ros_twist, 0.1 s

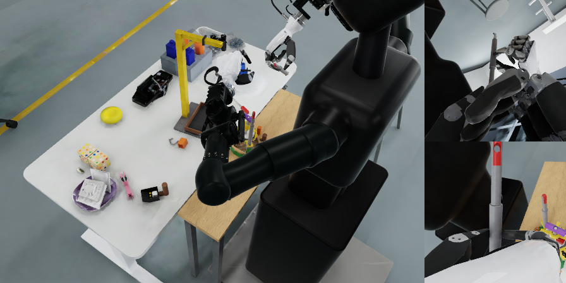R 269 -91 361, -59 53 -61, 81 47 -36, 14, tips -15 126 190, -16 168 199, -26 128 150, -48 134 143, -69 139 137. L 314 31 425, -35 -87 -34, 72 -48 50, 27, tips 57 131 192, 60 181 201, 60 135 146, 80 139 136, 101 145 128. Camera -145 775 1143, 40 -48 -78, -77 -64 0

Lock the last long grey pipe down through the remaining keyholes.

right_twist: {linear: {x: 0.000, y: 0.000, z: 0.000}, angular: {x: 0.00, y: 0.00, z: 0.00}}
right_gripper: {position: 0.000}
right_thumb: {thumb_x: 0.000, thumb_y: 0.000, thumb_z: 0.000}
right_index: {index_x: 0.000, index_y: 0.000, index_z: 0.000}
right_middle: {middle_x: 0.000, middle_y: 0.000, middle_z: 0.000}
right_ring: {ring_x: 0.000, ring_y: 0.000, ring_z: 0.000}
right_little: {little_x: 0.000, little_y: 0.000, little_z: 0.000}
left_twist: {linear: {x: -0.009, y: -0.027, z: 0.020}, angular: {x: 0.13, y: -0.68, z: -0.25}}
left_gripper: {position: 0.030}
left_thumb: {thumb_x: 0.000, thumb_y: 0.000, thumb_z: 0.000}
left_index: {index_x: 0.000, index_y: 0.000, index_z: 0.000}
left_middle: {middle_x: 0.000, middle_y: 0.000, middle_z: 0.000}
left_ring: {ring_x: 0.000, ring_y: 0.000, ring_z: 0.000}
left_little: {little_x: 0.000, little_y: 0.000, little_z: 0.000}
